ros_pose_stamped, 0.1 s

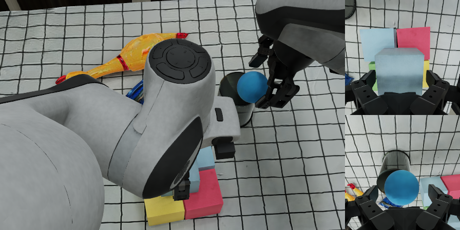R 526 -158 145, 0 37 -93, -100 2 1, 85. L 373 9 130, -1 1 -100, -100 -6 1, 85. Camera 112 29 839, 46 -3 -89, -6 -100 0
right_pose: {position: {x: 0.5263, y: -0.1575, z: 0.1451}, orientation: {x: -0.689, y: 0.700, z: 0.135, w: 0.130}}
right_gripper: {position: 0.0849}
left_pose: {position: {x: 0.3727, y: 0.0091, z: 0.1297}, orientation: {x: -0.730, y: 0.684, z: 0.007, w: 0.001}}
left_gripper: {position: 0.0849}

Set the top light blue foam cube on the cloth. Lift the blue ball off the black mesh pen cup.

right_pose: {position: {x: 0.5302, y: -0.1554, z: 0.1338}, orientation: {x: -0.692, y: 0.698, z: 0.131, w: 0.132}}
left_pose: {position: {x: 0.3746, y: 0.0045, z: 0.1194}, orientation: {x: -0.731, y: 0.682, z: 0.002, w: -0.003}}
